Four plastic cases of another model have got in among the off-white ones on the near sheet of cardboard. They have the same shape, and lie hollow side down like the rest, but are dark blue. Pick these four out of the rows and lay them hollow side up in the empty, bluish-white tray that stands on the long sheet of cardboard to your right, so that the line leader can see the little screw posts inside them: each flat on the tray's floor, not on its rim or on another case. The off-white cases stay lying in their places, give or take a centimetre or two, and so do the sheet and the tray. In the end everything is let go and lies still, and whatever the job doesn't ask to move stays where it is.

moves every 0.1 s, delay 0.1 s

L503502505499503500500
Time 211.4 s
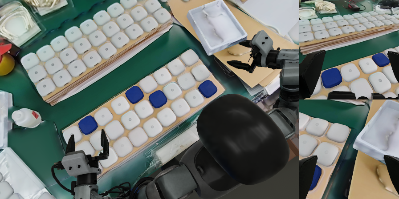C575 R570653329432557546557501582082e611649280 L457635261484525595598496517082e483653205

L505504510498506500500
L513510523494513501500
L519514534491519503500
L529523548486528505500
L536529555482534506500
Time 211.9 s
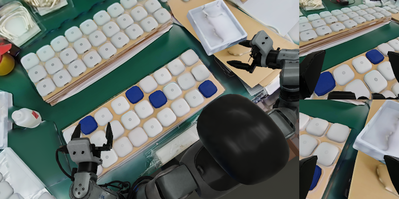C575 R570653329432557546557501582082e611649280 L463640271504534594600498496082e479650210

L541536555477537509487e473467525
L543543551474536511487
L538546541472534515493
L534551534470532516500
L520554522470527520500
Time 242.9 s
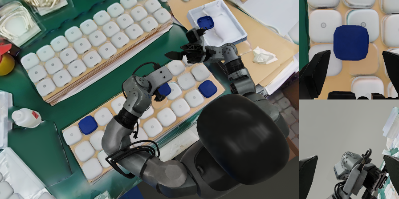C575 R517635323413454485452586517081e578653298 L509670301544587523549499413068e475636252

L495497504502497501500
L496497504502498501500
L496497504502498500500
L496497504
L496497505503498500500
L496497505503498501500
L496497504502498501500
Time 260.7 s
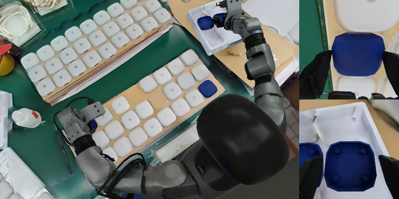C575 R572675384493568573599495515069e583632308 L440685270500600501556501417065e468629234

R504489500 L496489495
R502478498500500500500 L498478498500498500490
R497468498500499502500 L500470503502499499490
R475467487496492511500 L514465518510502493490
R459474475491486519500 L528466530517504488490
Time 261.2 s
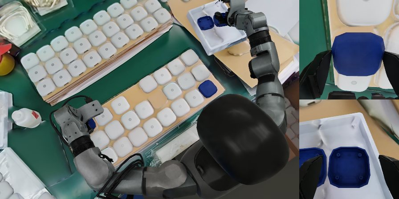C575 R570666383488568572598498518069e586630308 L442677271502600503556501417065e468627233

R445477465489481527500 L544467544524506482490
R437481458487478532500 L552468552528507479490
R434481454487477535514 L558468556532506476490
R435480452487477536514 L561469556533506475490
R438481450487478537508 L562469554534504473490
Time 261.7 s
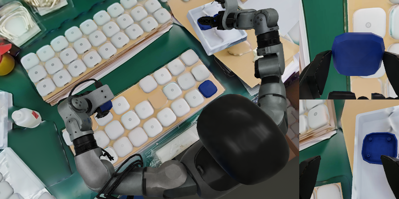C575 R548658367444566551583540539077e588631307 L461667289530589535550517415065e468627233

R441481449487478538500 L563467554535503471490
R447480450487479539500 L561466552536501469490
R452480450487479539500 L559464551537500468490
R458484452488480538500 L552466547536497467490
R464485456489482537500 L545466543535495466490
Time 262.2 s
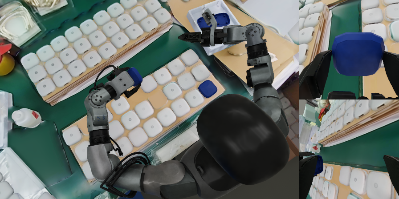C575 R522652341404524510526587542081e586643303 L493657315564535568560534427065e471639238

R472488464491486531500 L531471535529494470490
R479491471493488525500 L519474529525493475490
R487495480495492516500 L509481520517494484490
R492498488496495511500 L502487513512495489490
R497501495498498505500 L497493506506497495490
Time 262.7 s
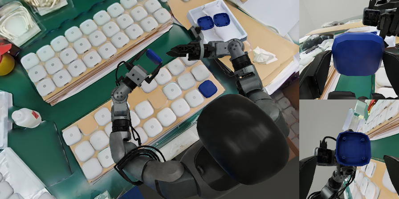C575 R514648329401490493488594533081e582650300 L505649326564491576574532441065e479652245

R499502498 L497496503503498498490
R501502500 L496497501
L497497501
L497497500
L497497500
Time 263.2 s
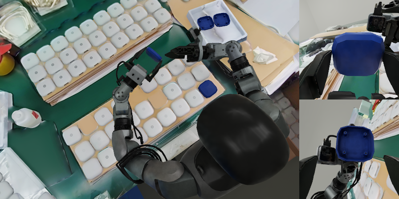C575 R514648328401487492485593532081e582651299 L505649327562486577576531443065e480653247

L497497500
L497497501
L497497501
L497497500
L497496500
L498496500
L498496501
L497497501
L497498501
L497498501
R496501500499500500500 L497497501
R491502500498500499500 L497497501
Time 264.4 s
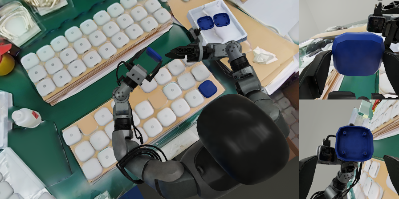C575 R514648328401487492485594532081e581651299 L505648327563486577576531444065e480653247

R481502500497500498500 L497497501
R472501499496500498500 L497497501
R471499499 L497497501
R474498499 L497497501
R481497500 L497498501
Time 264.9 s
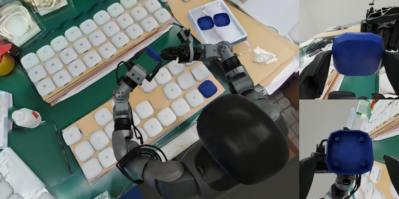C575 R504649327401489492487595528081e575651300 L504648327562486577577531444065e480653247

R484498499 L498499500
R491499499
R495499499
R497498499501500500468
R497498498501500500468
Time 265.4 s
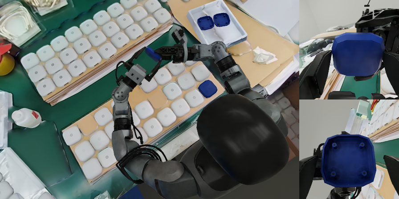C575 R501649327401489493487595527069e572650300 L504648327562486577577531444065e480653247

R497498498501499500480
R498499499500499500486 L501497500
R498500499500500500486 L501498500
R498500499500500500486 L501498500
R498499499 L501498500501501500514
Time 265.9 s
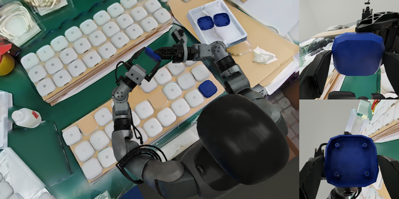C575 R500648327401488493487595528065e572650300 L504649327562487578577532444065e480653246

R498499499 L501498500501501500511
R498499499 L501498500501500500507
R498498498
R498497498
R498497498
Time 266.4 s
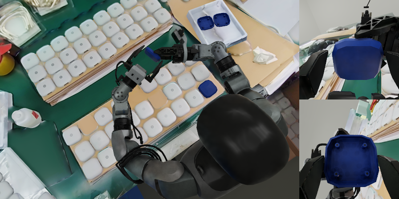C575 R500649328401489493488595528065e573650300 L504647327562485577576533445075e480652246

R503497500 L496503496
R507497503 L493504492
R519497509502500497490 L494506487494500498500
R528499515503501492490 L496505485490499497500
R532498519508504482490 L523509499477499496500
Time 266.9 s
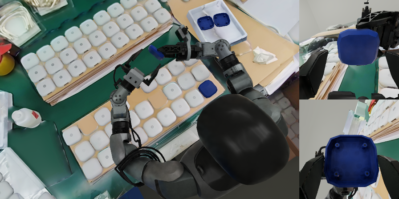C575 R507649332400494495493595530065e576648302 L501650323561490579577529444075e479651245

R532497523512507473490 L548511514467499496500
R534495524515509467490 L571521513460502501500
R539495525516510466490 L574531504458503507500
R547499527516512465490 L574537488458505515494
R551503527516513465490 L570539479458506520494e533483550
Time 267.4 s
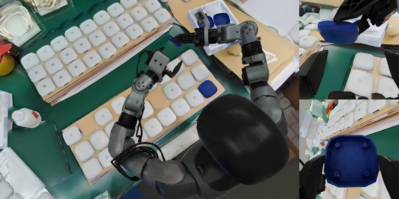C575 R522651343408537512538580546065e584639306 L525653328561525575577504436074e479645252

R556505527516514464490 L560539467461508527500e542481549
R560506528517514464490 L551537462464509530500
R564508527517515465490e524483495 L534533461471509532500
R565510526517516466490e525487492 L525533460474509532500
R552509519514513473490 L511529467480507528500
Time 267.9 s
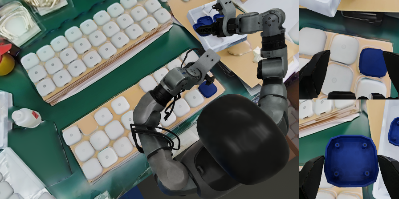C575 R548655357446571544582533547065e592631306 L552665315549577541567497425069e498635272

R541507515512510478490 L506523473484506524500
R530502512510507484490 L503516481489504517500e522481505
R523500510508506489490 L501512487493503512500e514483503
R512498506505503495490 L500508493495501505500
R507497504503502498490e504495498 L500506496497500502500
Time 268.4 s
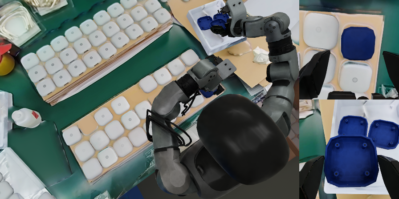C575 R563659362472575559592503540065e598630304 L556672306527594523559502420069e511627276

R503496504e503494499 L500502498
R502497502
hold
R502497502
R502497502
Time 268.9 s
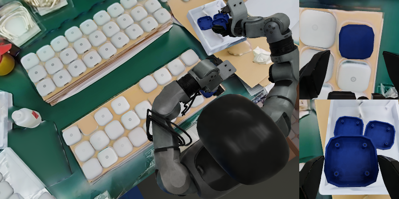C575 R564659362472575561592502540065e599629303 L556673305527594521559501419069e511627276

R502497502
R503497502
R502497502
R502497502
R502497502
R502497502
R500503503 L501506499
R498509503 L501512499
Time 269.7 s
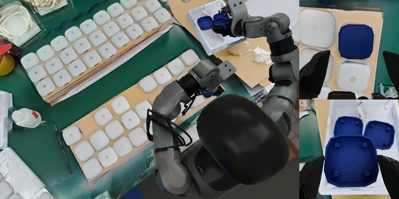C575 R564659362473575561592501540065e599630303 L556673305527594521559501420069e511627276

R497521504 L504522501
R496532503501501499490 L506527503
R498527504 L506524505
R500520503 L504518506
R502512503 L503513506e504499500
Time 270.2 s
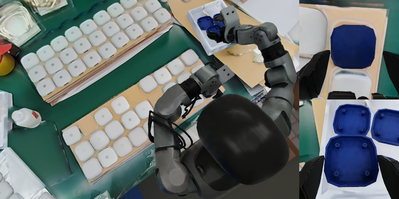C575 R562670362473575560592502539065e598635302 L558682305527594520559500419069e513631276

R501511501 L502512505e503499500
R501505502 L502508503
L502504500
R500498502 L501502500
R501498502 L500501501
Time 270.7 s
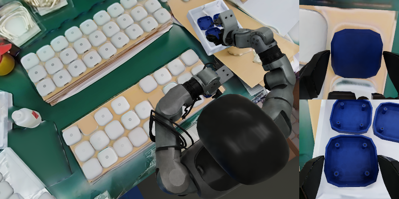C575 R562673362473575561592502539065e599637301 L559685306526594521560501420069e514631276

R501498502
R500498501
R501498501
R500498502
R501498502
R501498502
R501498502
R502498502
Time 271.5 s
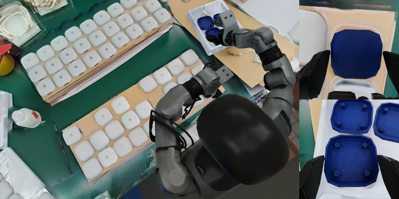C575 R562673362473575561592502539065e599637301 L559685306527594521560501420069e514631276

R501498502
R501498502501500500514 L500500500500501500480
R501498502 L500500500500501500480
R502498502 L500500499499501500485
R501499501501501500492 L500500499500500500485
R501499501501501500491 L500500499500500500485
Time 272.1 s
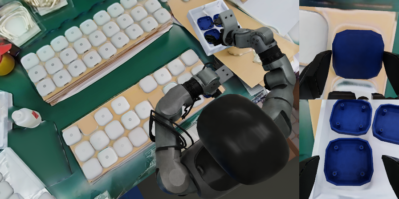C575 R562673363473574561592502539075e599637301 L559685307527594521559501419065e514631276

R501499501501501500494
R501498502
R501498502
R501498502
R501498502 L500495499
R501498502 L500491499
R501498502 L500481499
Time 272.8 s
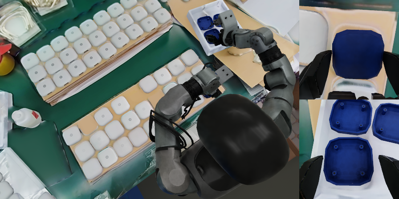C575 R562674363473574561592501539068e599637301 L559685307527594521559501420065e513630276

R501498502 L501474501
R501498502 L498466510505498491490
R501498501 L495462519509496483490
R500493501 L489460531515494474490
R500487501 L491459537521495468490
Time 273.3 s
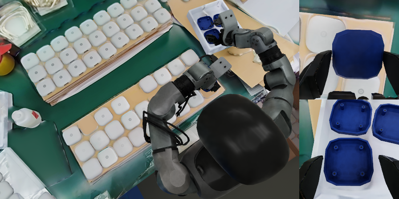C575 R562673363473574562592501539068e599636301 L556672312540587530564497423065e504629274

R497476498499499501500 L481459543527494467490
R493467496498498503500 L475457542531496468490
R473467485492492514500 L467453539536498471490
R456473476486487524500 L462450534539499473490
R444477468482483533500 L455450524541501478490
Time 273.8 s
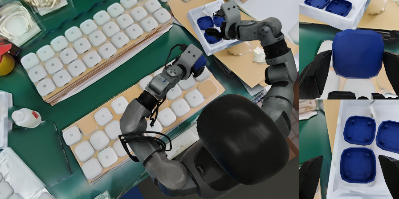C575 R556661361463573557589511543068e597633303 L542661328564547561571496429065e486638264

R439479464480482537500 L449449517544501482490
R441480463480482539514 L445454507544502488490e497525478
R443479463481482540514 L445459499544502492490e505523487
R451479464482484541508 L451465493539502496490
R458480467483486542500 L459474490533502499490
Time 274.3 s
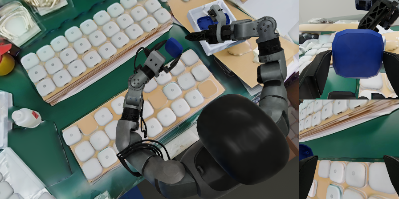C575 R530652343414547518549571550081e592637304 L517644332570486570571524434065e483650254

R466480470484487542500 L473482491524501500490
R473481474486489541500 L483489493516500501490
R484486481488492534500 L492492496509500501490
R491489486490494529500 L497494498504501500490
R496491490492495525500 L501494500
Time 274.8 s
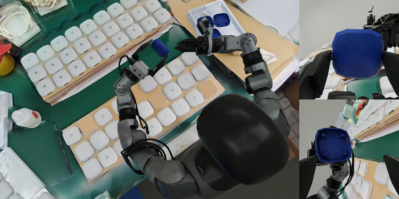C575 R520645333400498499498594534081e588647301 L509641329571473565570538440065e485651255

R496495490493495522500 L501493500
R497497491495496517500 L502494500
R498498493496497512500 L502494500
R499499495497498506500 L502494500
R499500497498499503500 L502494500
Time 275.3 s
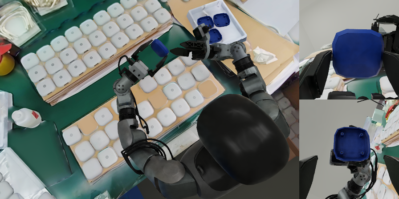C575 R519642330404471496471592525081e585651299 L509641329571473565570538440065e485651255

R499500497 L502494500
R499499497 L502494500
R499499497 L502494500
R499498497 L502494500
R499498497 L502495500
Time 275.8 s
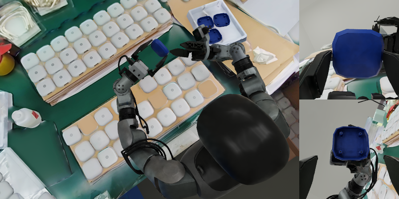C575 R519643330404471497471593524081e585651298 L509641329571472565570538440065e485651255

R499498497 L502496500
R499498497 L502496500
R499498497 L502496500
R499498497 L502496501
R499498497 L502496501
R499498498 L502496500
R499499498 L501496500
L501496500
L501497500
L501497500
L501497500
L501497500
L501497500
L501497500
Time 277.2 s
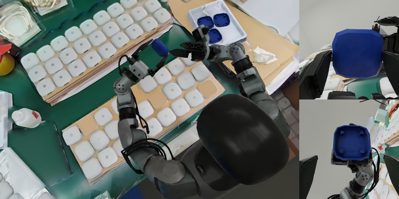C575 R519642329405469496469592523081e585651298 L509640329571472564570538440065e485651255

L501497500
L501498500
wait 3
R496499500
R491498500
R481494500499500499500
R473490501
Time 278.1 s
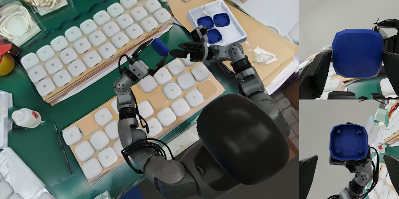C575 R516642329405470496470593523081e583652299 L510640329571472564570539440065e485651256

R472489501
R477490502
R483494502
R487495502
R492497502
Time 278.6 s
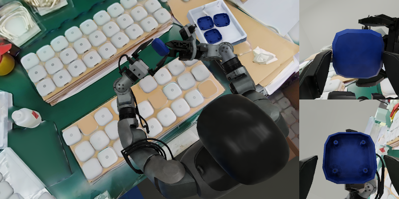C575 R507639328405470496470593522081e577652299 L510639329571472564570539440065e485651256

R496499501
hold
hold
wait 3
R499499501500500499468
R499500501500500499468
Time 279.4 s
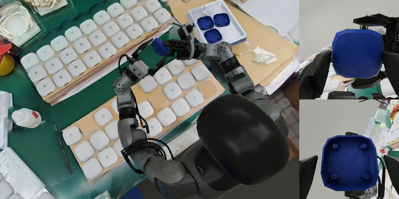C575 R505638329405470496470593522075e576651300 L510639329571472564570539440065e485651256

R500500500500500500481
R500501500500500499486
R500501500500500499486
R500501500500500499486
L501500500501500501514
L501500500501500501511
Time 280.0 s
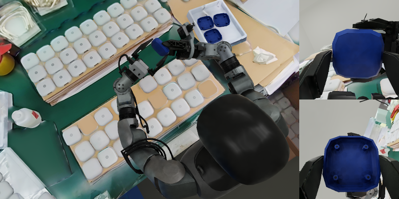C575 R505638329404471496471593522065e576651300 L510639329571471564570538440067e485651256

L500500500500500501507
L499503501
L499503501
L499503500
R505500502 L496504498
R510501504 L493506495
R520505511501501496490 L484510488499500500507
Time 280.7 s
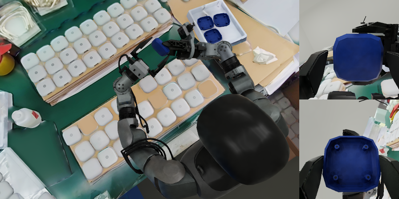C575 R507638329405470496470593523065e578650301 L509639328572472563569540440075e485651254

R529510516503502492490 L476510482499499499507
R531511518507504481490 L471510478
R529510519511507472490 L470510477
R531510520514509465490 L479507483
R535506522515510464490 L483505488
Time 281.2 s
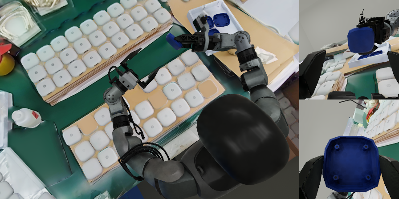C575 R520643338400502502503593537065e586642303 L500643319572471563569540439081e482653249

R543507526516511463490 L489504495
R547510525514512464490 L492504498
R556514528515514463490 L495504500
R559518527514514462490 L496504500
R565517530516515462490 L497503500
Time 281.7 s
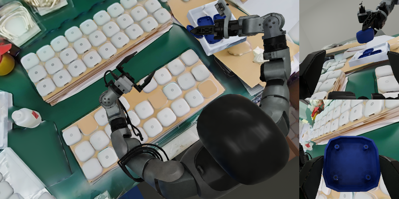C575 R538646348414546523551569552065e595631305 L498643318572471563569540440081e481653248

R568518530516516462490 L497503500
R569520527515516464490 L497503500
R570519525515516465490 L497503500
R561513522514514471490 L497503500
R551509518513512476490 L497502500
